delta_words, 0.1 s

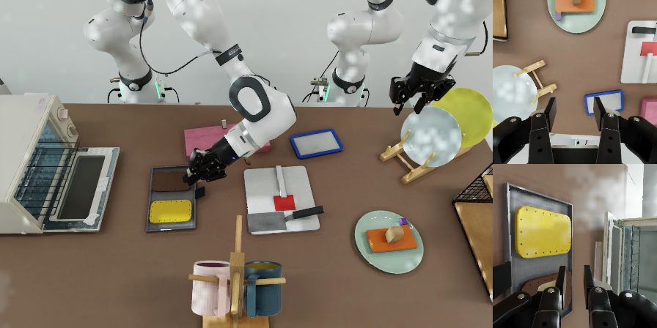R -139 792 527, -78 53 -33, -55 -83 -5, 20. L 403 575 594, 0 100 0, -100 0 -10, 50. Camera 894, 2 81 59, 100 -3 0

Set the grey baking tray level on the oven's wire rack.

R right 30 down 7 away 13 tipnear 2 ccw 3 tipright 1 open 1 L right 0 tipaway 0 open 1
